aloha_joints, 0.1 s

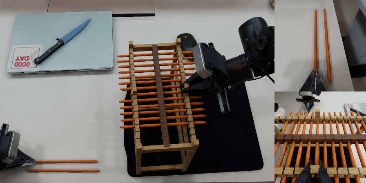R joints 2 108 95 -72 -59 -85, 360 -134 201, -2 86 -51, 100 1 -1, 12. L joints 21 118 61 -62 49 128, 267 268 12, -4 -82 -58, -100 4 1, 5. Camera 0 2 830, 49 -3 -87, -6 -100 1
[0.367, 2.055, 1.062, -1.083, 0.857, 2.232, 0.05, 0.036, 1.878, 1.654, -1.259, -1.034, -1.487, 0.14]

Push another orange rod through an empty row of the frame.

[0.374, 1.902, 1.077, -1.220, 0.867, 2.238, 0.00, 0.036, 1.878, 1.654, -1.259, -1.034, -1.487, 0.00]
